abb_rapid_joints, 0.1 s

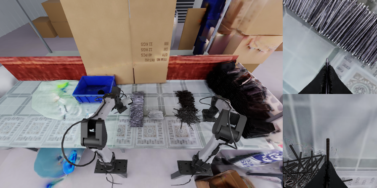R joints -26 110 81 -62 0 62, 312 -425 51, -2 1 -100, -100 -2 2, 2. L joints -4 97 77 -51 12 51, 376 214 121, 30 -23 -93, -82 -55 -13, 6. Camera -113 57 877, 65 2 -76, 2 -100 -2
T_ROB_R: MoveAbsJ [-26.0,109.6,80.7,-62.2,-0.1,62.5], vmax, fine, tool0;
T_ROB_R: g_MoveTo 2.4;
T_ROB_L: MoveAbsJ [-4.1,96.7,76.6,-50.7,11.8,51.2], vmax, fine, tool0;
T_ROB_L: g_MoveTo 5.9;

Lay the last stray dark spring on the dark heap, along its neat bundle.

T_ROB_R: MoveAbsJ [-23.8,107.3,83.9,-67.5,-0.1,65.4], vmax, fine, tool0;
T_ROB_R: g_MoveTo 0.0;
T_ROB_L: MoveAbsJ [0.2,98.9,83.1,-49.4,10.2,45.4], vmax, fine, tool0;
T_ROB_L: g_MoveTo 0.0;
